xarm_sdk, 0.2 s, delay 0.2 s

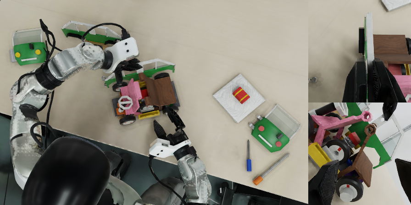R 267 -70 99, 65 75 -9, 49 -33 81, 69. L 368 40 160, 43 -61 -66, -82 -58 0, 7. Camera 55 -128 928, 28 11 -95, 36 -93 0
right.set_servo_cartesian([267.0, -69.9, 98.7, 96.2, -35.6, 135.5])
right.set_gripper_position(715)
left.set_servo_cartesian([367.6, 39.9, 160.1, -179.8, -48.5, -55.0])
left.set_gripper_position(72)

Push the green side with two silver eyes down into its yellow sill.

right.set_servo_cartesian([267.0, -70.0, 98.7, 96.2, -35.7, 135.5])
right.set_gripper_position(723)
left.set_servo_cartesian([364.0, 37.8, 150.7, -180.3, -48.3, -54.8])
left.set_gripper_position(0)
